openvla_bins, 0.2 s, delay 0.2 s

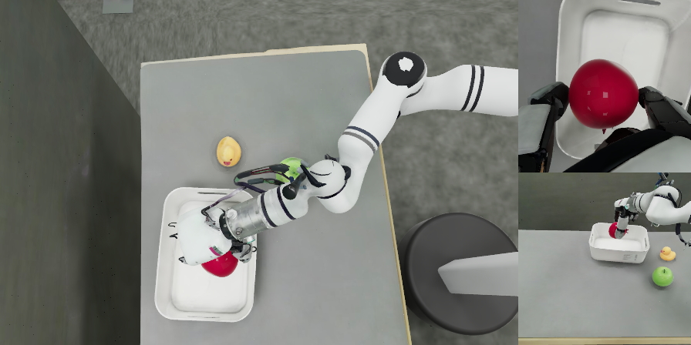R -80 165 797, 2 40 92, -100 9 -1, 73, tips 26 21 157, 23 119 166, 3 66 88, -17 69 81, -37 69 77. Camera 961, 0 -27 -96

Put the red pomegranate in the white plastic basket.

116 148 135 128 128 127 76 128 128 128 128 128 128 128 128 128 128 128 128 128 128 128
